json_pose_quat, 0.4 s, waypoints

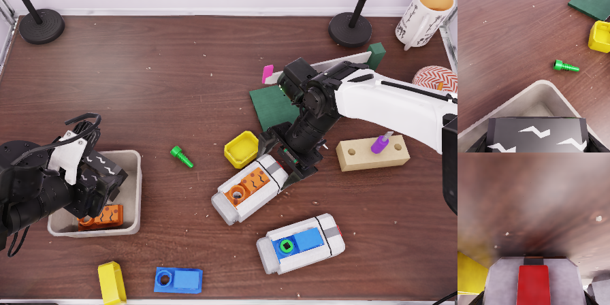R 284 -92 39, -33 44 -84, -79 -61 -1, 74. L 250 228 124, 63 -40 -66, -53 -85 0, 73. Camera 3 0 723, 43 0 -90, 0 -100 0
{"right": {"position": [0.284, -0.092, 0.039], "rotation": [0.129, -0.861, 0.422, 0.253], "gripper": 0.074}, "left": {"position": [0.250, 0.228, 0.124], "rotation": [0.116, 0.875, -0.253, 0.396], "gripper": 0.073}}

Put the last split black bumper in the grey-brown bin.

{"right": {"gripper": 0.032}, "left": {"position": [0.252, 0.226, 0.117], "rotation": [0.120, 0.872, -0.262, 0.395], "gripper": 0.031}}
